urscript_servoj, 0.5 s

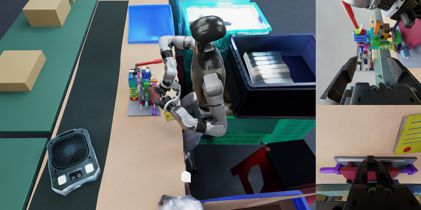R joints -77 -42 96 -34 -39 18 74, 200 -49 29, 24 0 -97, 3 100 0, 14. L joints 6 35 6 -30 46 -40 -17, 236 57 168, 62 -78 -3, -1 3 -100, 69. Camera 260 737 948, -3 -61 -79, -100 5 0
servoj([-1.3431, -0.7415, 1.6696, -0.5896, -0.6889, 0.3141, 1.2985]) # right
rq_move(212) # right
servoj([0.0960, 0.6073, 0.1075, -0.5222, 0.7978, -0.6966, -0.2954]) # left
rq_move(40) # left

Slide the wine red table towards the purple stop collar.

servoj([-1.4180, -0.5705, 1.6977, -0.4941, -0.6285, 0.4223, 1.3145]) # right
rq_move(255) # right
rq_move(38) # left
